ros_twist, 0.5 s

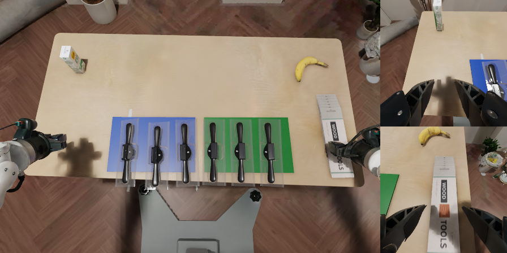R 506 -460 59, 50 1 -86, 8 -100 3, 79. L 450 470 140, 50 3 -86, 6 -100 0, 42. Camera 293 32 854, 29 3 -96, 7 -100 -1

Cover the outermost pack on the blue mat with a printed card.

right_twist: {linear: {x: 0.005, y: -0.001, z: -0.018}, angular: {x: 0.00, y: 0.00, z: 0.00}}
right_gripper: {position: 0.079}
left_twist: {linear: {x: 0.000, y: 0.000, z: 0.000}, angular: {x: 0.00, y: 0.00, z: 0.00}}
left_gripper: {position: 0.042}
